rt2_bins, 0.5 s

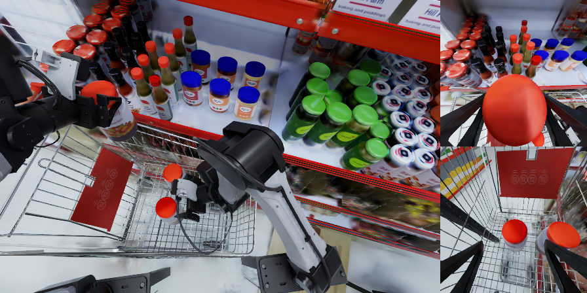R 231 68 -127, 2 81 -59, 99 -8 -7, 98. L 411 205 201, 77 -35 -53, -40 -92 1, 82. Camera 61 -9 583, 45 -11 -88, -12 -99 6

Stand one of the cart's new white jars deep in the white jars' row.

0 126 125 96 129 131 126 0 128 128 128 128 128 128 148
